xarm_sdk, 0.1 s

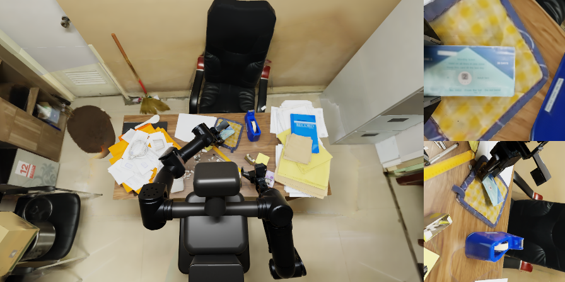R 266 -226 167, 82 14 -56, 18 -98 2, 107. L 497 -53 26, 24 -37 -90, -83 -56 1, 61. Camera -36 10 1388, 35 0 -94, -2 -100 0
right.set_servo_cartesian([265.7, -225.6, 166.7, 178.1, -56.3, 11.8])
right.set_gripper_position(850)
left.set_servo_cartesian([497.3, -52.7, 25.7, 179.6, -26.5, -55.9])
left.set_gripper_position(488)

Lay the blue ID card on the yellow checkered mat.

left.set_servo_cartesian([503.1, -56.7, 25.7, 180.1, -27.0, -56.3])
left.set_gripper_position(433)
